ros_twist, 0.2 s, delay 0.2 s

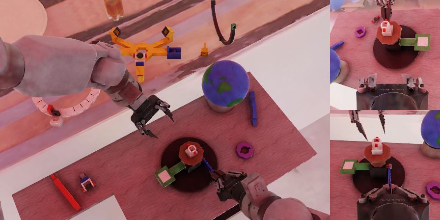R 406 -48 -54, 51 49 -70, 70 -71 1, 5. L 498 105 -21, -3 -49 -87, -78 55 -28, 63. Camera 99 29 882, 45 8 -89, 18 -98 0

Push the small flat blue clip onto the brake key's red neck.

right_twist: {linear: {x: 0.002, y: 0.022, z: 0.002}, angular: {x: 0.08, y: 0.04, z: -0.05}}
right_gripper: {position: 0.000}
left_twist: {linear: {x: 0.000, y: 0.000, z: 0.000}, angular: {x: 0.00, y: 0.00, z: 0.00}}
left_gripper: {position: 0.064}
